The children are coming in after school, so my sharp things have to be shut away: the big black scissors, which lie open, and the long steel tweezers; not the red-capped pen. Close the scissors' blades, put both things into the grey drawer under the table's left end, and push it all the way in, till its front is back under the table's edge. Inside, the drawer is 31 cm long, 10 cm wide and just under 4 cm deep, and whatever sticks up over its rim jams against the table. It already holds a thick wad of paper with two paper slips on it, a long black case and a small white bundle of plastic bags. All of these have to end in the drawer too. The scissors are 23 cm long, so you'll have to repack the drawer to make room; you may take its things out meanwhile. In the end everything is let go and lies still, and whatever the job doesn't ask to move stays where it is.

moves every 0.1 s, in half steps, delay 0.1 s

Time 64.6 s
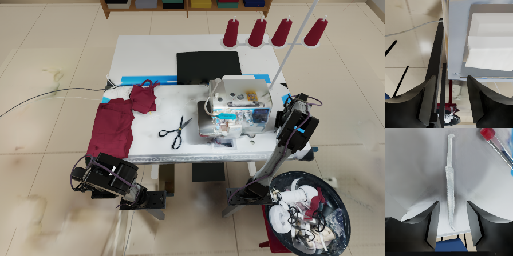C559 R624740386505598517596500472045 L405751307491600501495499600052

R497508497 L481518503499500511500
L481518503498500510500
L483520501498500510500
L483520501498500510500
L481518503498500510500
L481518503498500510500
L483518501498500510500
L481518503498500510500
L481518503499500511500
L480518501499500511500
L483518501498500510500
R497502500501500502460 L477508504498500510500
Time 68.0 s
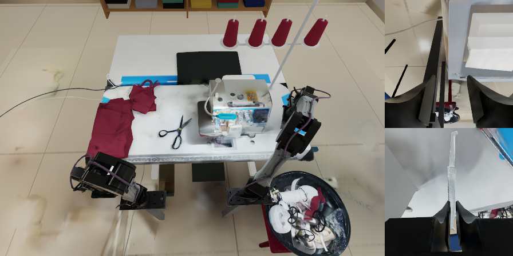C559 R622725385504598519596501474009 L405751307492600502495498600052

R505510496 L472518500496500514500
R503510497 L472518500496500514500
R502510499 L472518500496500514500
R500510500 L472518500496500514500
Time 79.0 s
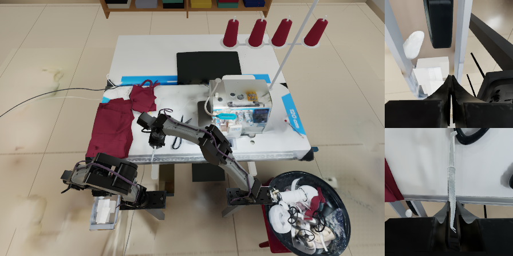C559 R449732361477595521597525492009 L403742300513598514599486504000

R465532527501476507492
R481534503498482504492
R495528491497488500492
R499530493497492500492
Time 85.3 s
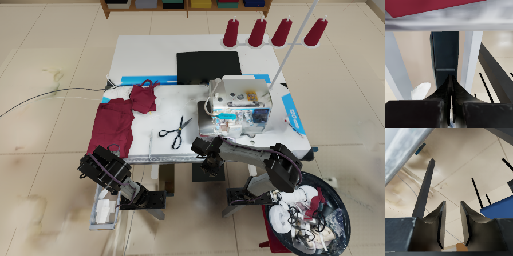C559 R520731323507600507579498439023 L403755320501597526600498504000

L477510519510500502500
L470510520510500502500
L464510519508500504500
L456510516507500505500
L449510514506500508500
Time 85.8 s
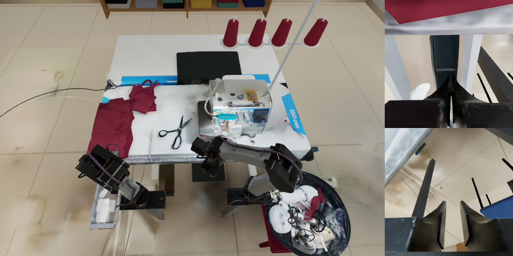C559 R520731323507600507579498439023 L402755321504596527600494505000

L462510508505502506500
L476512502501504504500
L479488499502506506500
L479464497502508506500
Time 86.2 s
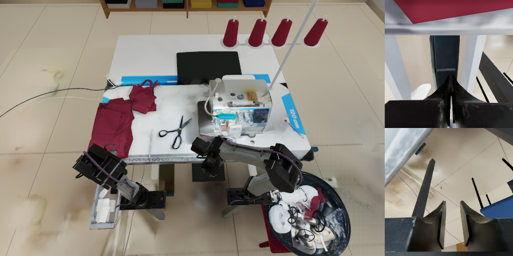C559 R520731323507600507579498439023 L402755321506596528600492506000

L484438490504510505500
L492414484507510502500
L485390473512506505500
L485380463515502506500
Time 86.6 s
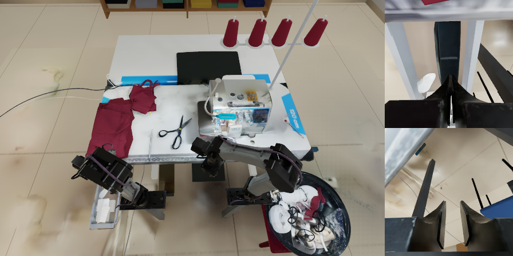C559 R520731323507600507579498439023 L400747318504596528600495503000

L488392466515500506500
L488410476515500506500
L500444490513504500500
L501466502510504500500
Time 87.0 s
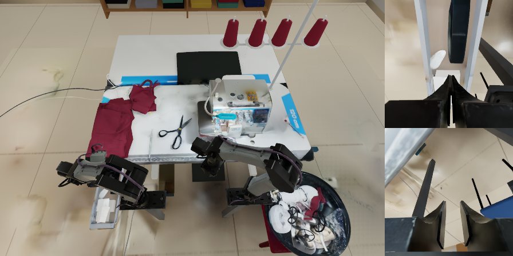C559 R520731323507599507579499439023 L396733312498595533600500507000

L500478510508506501500
L493480514508504504500
L487480513509504505500
L487480513509502505500
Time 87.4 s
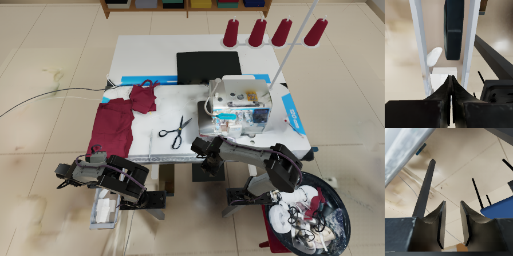C559 R520731323507600507579499439023 L398732311501594533600497505000

L486482511507502505500
L491486508505500503500
L495494504
hold
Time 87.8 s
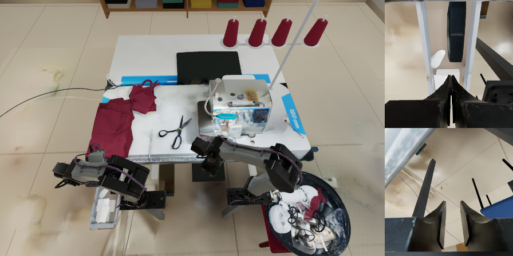C559 R520731323507600507579499439023 L396730312499593536600499504000

hold
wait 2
L499526477482498500500
L501550457466498497500
L514582442451500488500
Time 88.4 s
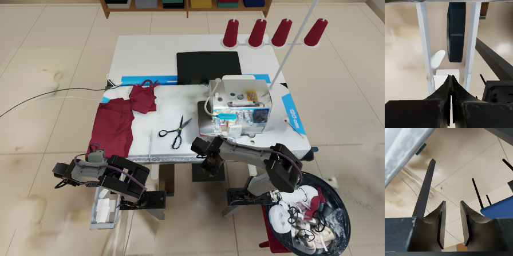C559 R520731323507600507579499439023 L396730312499594535600499504000

L530608436445502481500
L532608442451502481500
L522592451458500490500
L509576464470498499500
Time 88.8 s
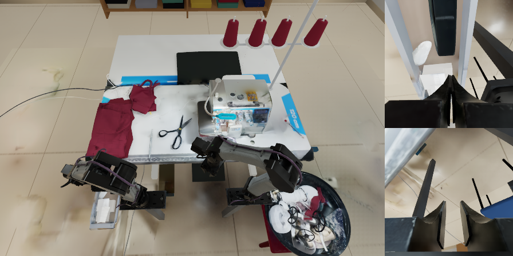C559 R520731323507600507579499439023 L402744304513598514599487503000

L508570472477498501500
L509564477483498501500
L512560480486500502500
L516552476487502500500
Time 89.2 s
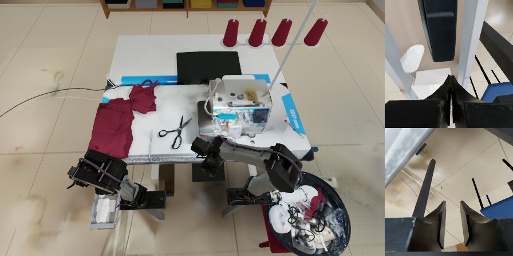C559 R520731323507600507579499439023 L403751303514599509599486503000

L523546471487502500500
L522534461484502500500
L522524451482502500500
L517518442477502501500
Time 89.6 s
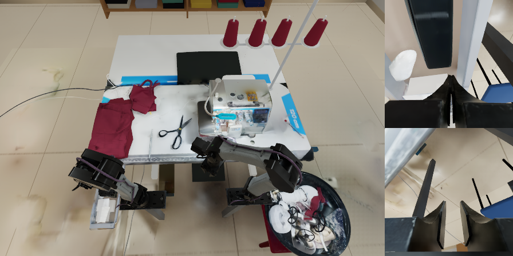C559 R520731323507600507579499439023 L405756301514599507599486503000

L516516438473504499500
L516514438472506497500
L516514440473506496500
L509514451478504495500
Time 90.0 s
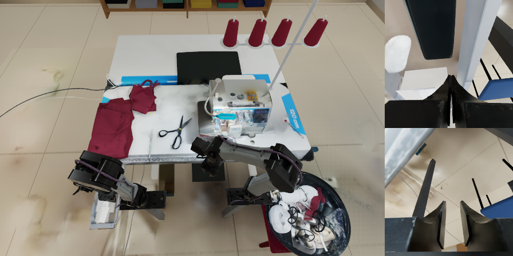C559 R520731323507600507579499439023 L405756295513599501599487505000

L504514461481504495500
L494512471483504496500
L484510477486504499500
L476508481487504500500
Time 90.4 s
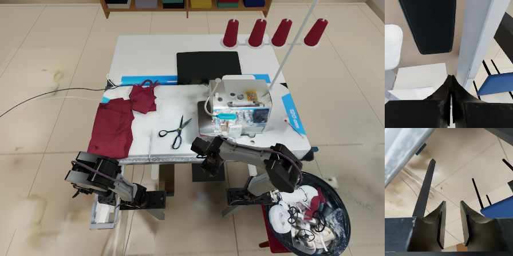C559 R520731323507600507579499439023 L405757292515599497599485505000

L476508481487502500500
L486508483489500499500
L494508484490498500500
L519506497493500498500
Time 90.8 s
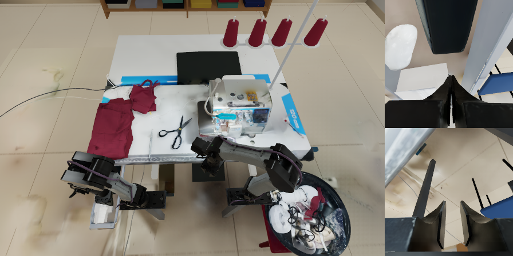C559 R520731323507600507579499439023 L402758292515599496599485505000

L540508511499502496500
L546506530509500492500
L544504544518496487500
L529504554524490488500
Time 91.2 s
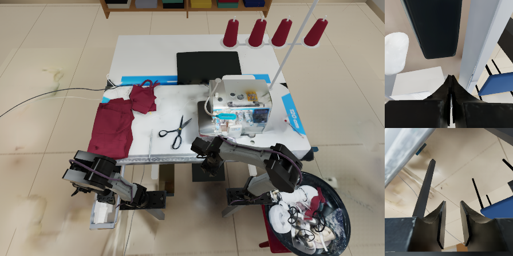C559 R520731323507600507579499439023 L404758294516599499599484503000

L527502558527488485500
L521500563524488488500
L518500566522490489500
L519502567521490491500
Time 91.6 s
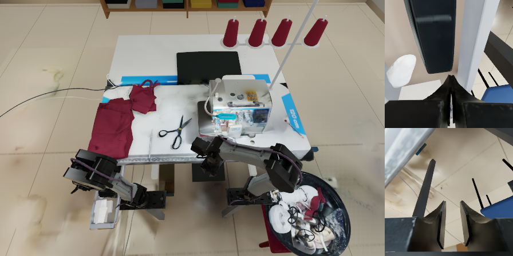C559 R520731323507600507579499439023 L405758303518597513598481504000

L518502566519490492500
L514504567519490495500
L509504570520490496500
L504506564519492497500
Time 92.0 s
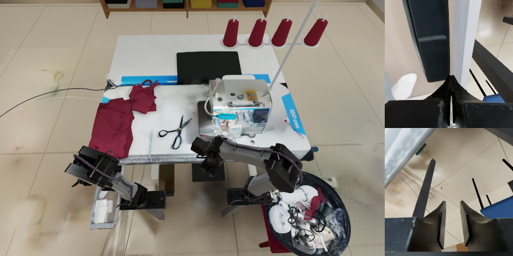C559 R520731323507600507579499439023 L407757312521595522597478504000

L500506560517496499500
L490508542511496501500
L485510526506496501500
L480512514
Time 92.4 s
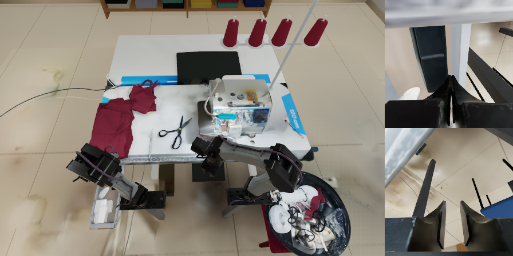C559 R520731323507600507579499439023 L405756320520593530598478502000

L479512507
L478514505
L473512502
L480512498499496498500
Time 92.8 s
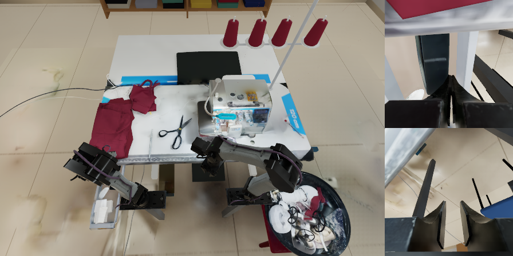C559 R520731323507600507579499439023 L404756321523592531597475503000

L487510497497498500500
L502496493497502500500
L515482487496504498500
L512458477494504499500
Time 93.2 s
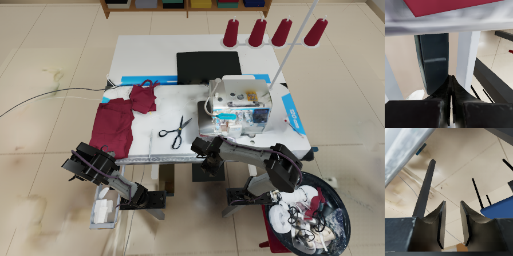C559 R520731323507600507579499439023 L404756321524592531596474504000

L509440467494504499500
L499426449489504506514
L495420434485506510509
L495416421481506518529
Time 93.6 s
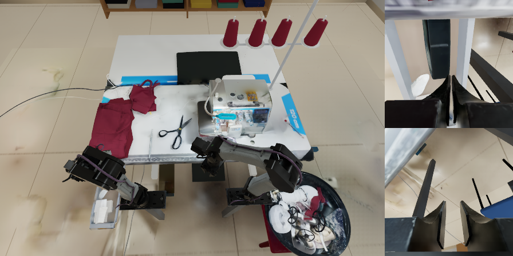C559 R520731323507600507579499439023 L400744317517593533598481504011

L494414414480504527521
L497432422479502525525
L500450435481502521511
L505478456484504508507
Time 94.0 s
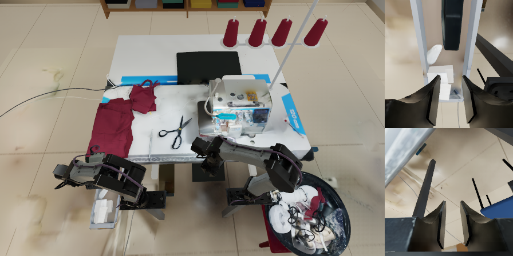C559 R520731323507600507579499439023 L397731308501595530600497506038

L507496471486504502500
L506502479487502497500
L502504483489502499500
L501504486490500498500
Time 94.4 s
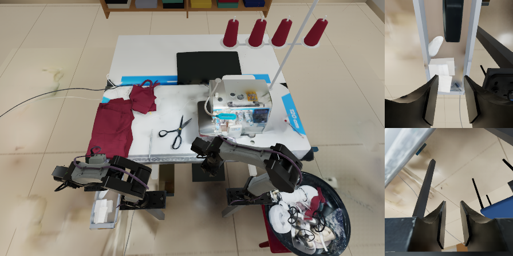C559 R520731323507600507579499439023 L398729305499596527600500505041

L498502486492500499500
L501502489492500499500
L501504492
L501504494
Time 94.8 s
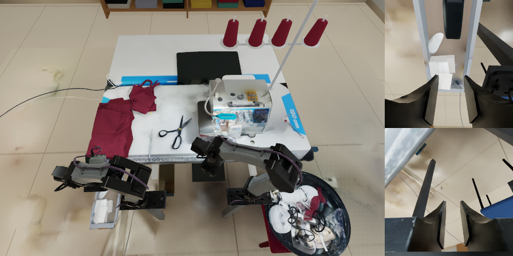C559 R520731323507600507579499439023 L397729304499597524600500504041

hold
hold
hold
hold
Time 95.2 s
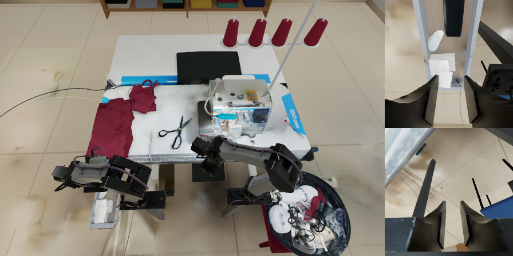C559 R520731323507600507579499439023 L397729303499597523600500505041

hold
hold
hold
L498518533509494498480
L497536565516490497480
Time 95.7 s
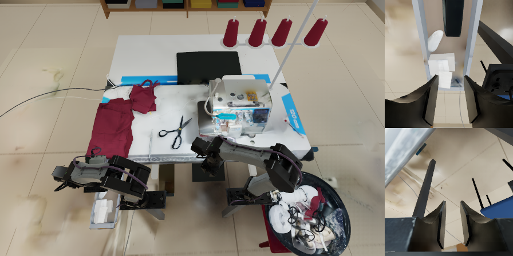C559 R520731323507600507579499439023 L398730303500597523600499505035

L508560595522492492465
L523576609524492488478
L525576599523494486490
L519568588521492491500
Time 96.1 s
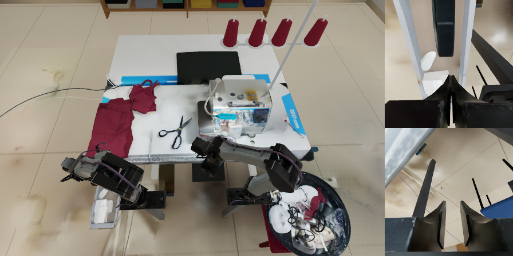C559 R520731323507600507579499439023 L401738315507596526600492502000

L505556569520492496500
L502552553517492499500
L501550536514492501500
L505550527511494501500
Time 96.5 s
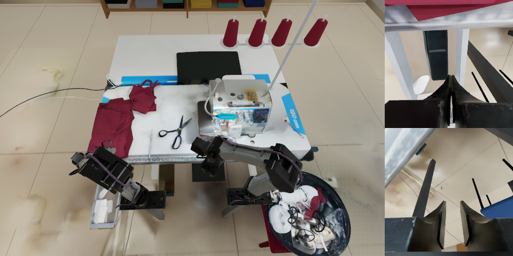C559 R520731323507600507579499439023 L403747322511595530599487503000

L505546522511496501500
L501540520511496501500
L506536516510498500500
L510536512509498498500
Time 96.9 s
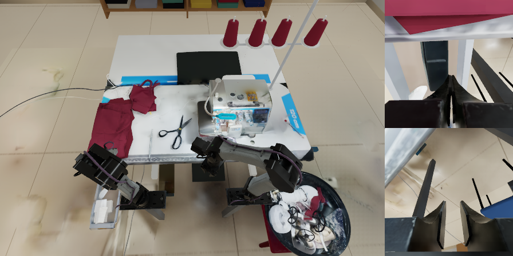C559 R520731323507600507579499439023 L403753323511595530599487504000

L508530509509498498500
L500522510509498498500
L489514512508498501500
L482508513508500501500
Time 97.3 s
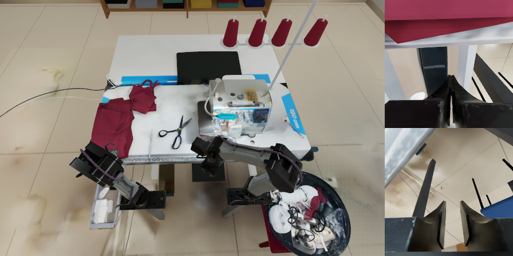C559 R520731323507600507579499439024 L404757323513595530599485504000

L472504513510498502500
L463500515511498504500
L471498511508500504500
L478498508505502503500
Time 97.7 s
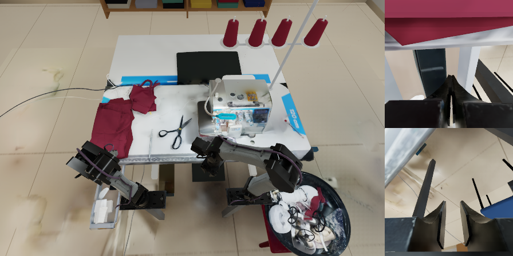C559 R520731323507600507579499439024 L404758323516594530598481506000

L500482500504502502500
L525468490502502496500
L533438486499500493500
L531414487499500493500
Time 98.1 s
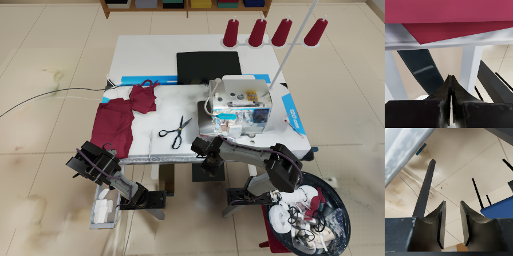C559 R520731323507600507579499439024 L403755323516594531598482505000

L519390489499496496500
L509378492497490497500
L516376507494484502514
L531380519489478506508
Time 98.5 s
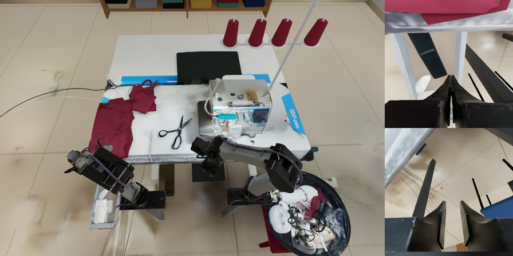C559 R520731323507600507579499439024 L401739324512594532599485506001

L566402549485482510517
L593418574483486514509
L608442592485488513520
L606458599487484513513
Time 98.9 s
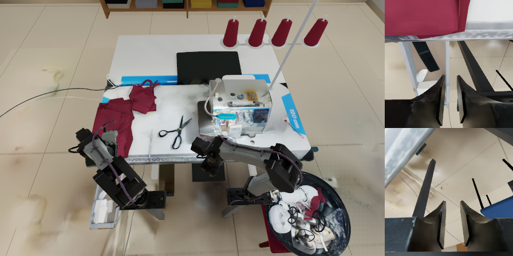C559 R520731323507600507579499439024 L412723335506596527600493503021

L600476604492480512513
L598494609494478508505
L594510607494480505507
L588516609498482504505
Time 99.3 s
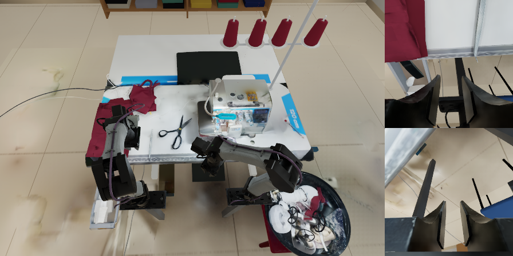C559 R520731323507600507579499439024 L431720352503598520600497499036

L569512596504486505505
L552508582507488505500
L524502558511488504500
L508500540511488504500
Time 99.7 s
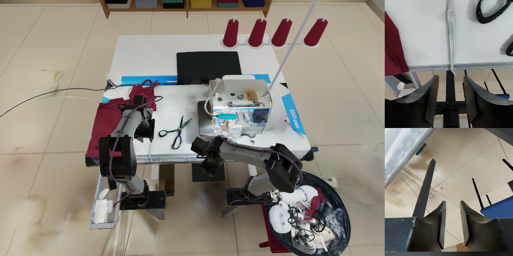C559 R520731323507600507579499439024 L444722364502599515600498500041

L499498527511490504500
L498498525510492502500
L498498525510494502500
L499498524510496502500
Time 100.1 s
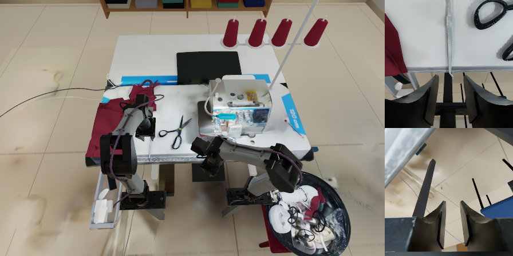C559 R520731323507600507579499439024 L444722365501599515600499503041

L499500521510496502500
L500500516507498502500
L500502510
L498502504
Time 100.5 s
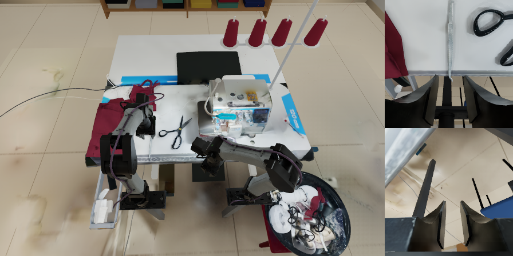C559 R520731323507600507579499439024 L444722367500598519600499505041

L500502500
hold
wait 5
L499526508504500499500
L498554520512500498500
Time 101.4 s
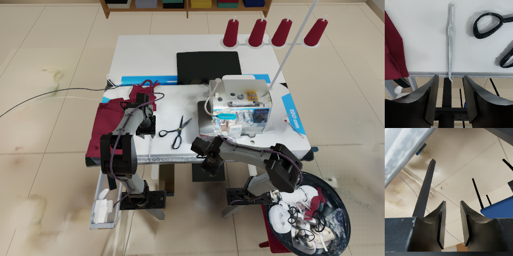C559 R520731323507600507579499439024 L444722368499598520600500505041

L497582503504500499500
L497596481497500500500
L497574484
L498550494
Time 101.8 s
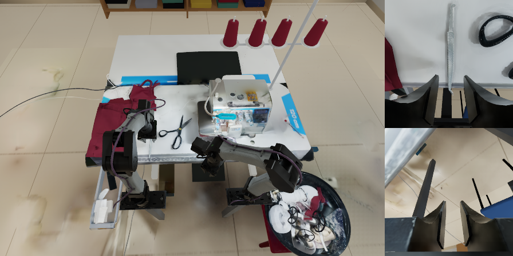C559 R520731323507600507579499439024 L444734367499598519600500505041

L498528507
L497524505
L497526497499500498500
L497528487
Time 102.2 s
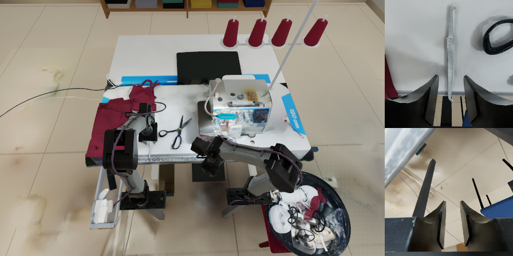C559 R520731323507600507579499439024 L444738367499598522600500505041

L497522487
L498516488
L500510490
L500510490
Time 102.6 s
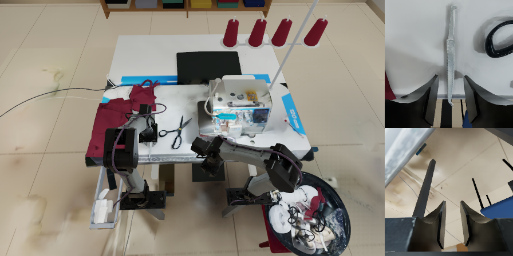C559 R520731323507600507579499439024 L444740367499598521600500505041

L498510488
L498510488
L500508490
L499504493
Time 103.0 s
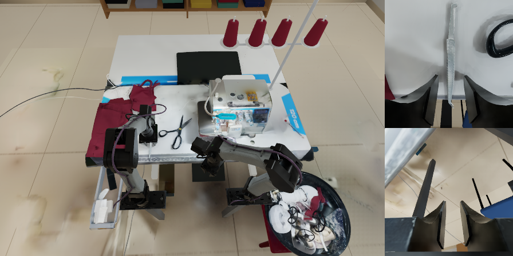C559 R520731323507600507579499439024 L444740367499598521600500505041

L501504494
L501504494
L501504494
L501504494
L501504494
L501504494
L501504494
L499504493
L501504494
L501504494497500500460
L499504493497500500460
L499504493497500500477
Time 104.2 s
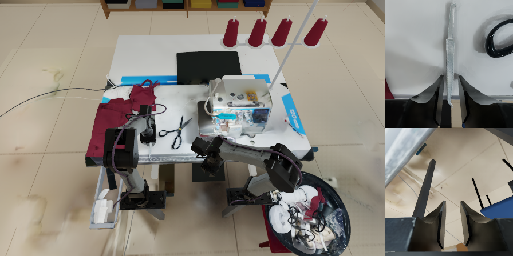C559 R520731323507600507579499439024 L444740367500598521600499505016

L498502494496500501492
L497502481490500500492
L497502468486500502492
L497476471487502500492
L497450471487502500492
L494422474490506500492
L490398488497510500492
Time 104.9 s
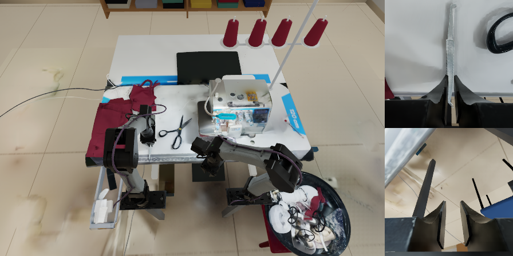C559 R520731323507600507579499439024 L444740364500599517600499504009

L465390492506514501492
L443396488510516500492
L407420460506514498492
L383438441503514497492
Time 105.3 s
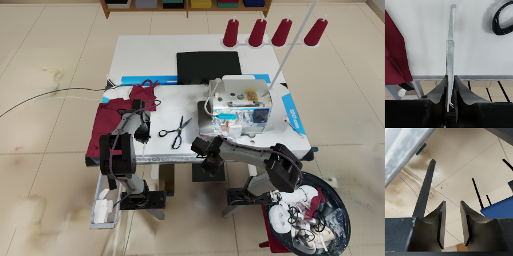C559 R520731323507600507579499439024 L437728363499598518600501501009

L377452423505514496492
L382462408506518495492
L409478384505520493492
L430490368504522492492
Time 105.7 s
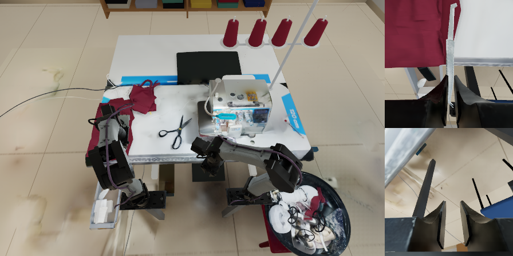C559 R520731323507600507579499439024 L413724351498598519600502504009

L462504354504524489492
L480510350505526491492
L494516352506520492492
L496518358508516494492
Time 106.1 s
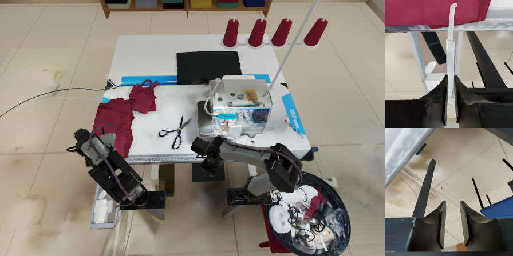C559 R520731323507600507579499439024 L403727326501598517600498504009

L492522387509508498492
L487528412510506502492
L496542454510508502492
L493554482511508504492
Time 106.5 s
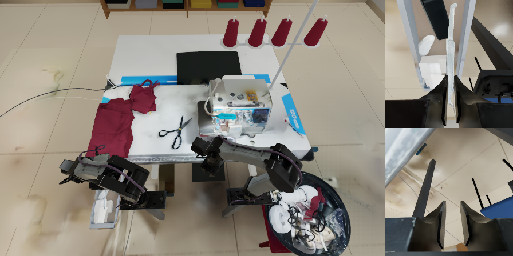C559 R520731323507600507579499439024 L401734304503599517600495509009

L504558502510510500492
L512558508509508495492
L503534510507504499492
L495512512508502504492
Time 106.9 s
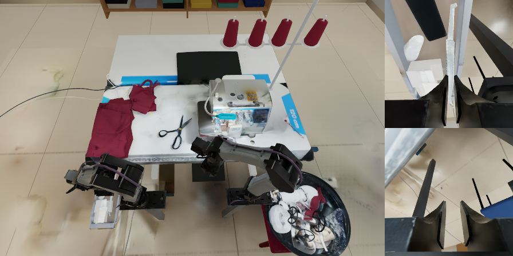C559 R520731323507600507579499439024 L405744301508598516599491505009

L487496516509502505492
L492494515509502505492
L496494514510502502492
L497494513508500501492
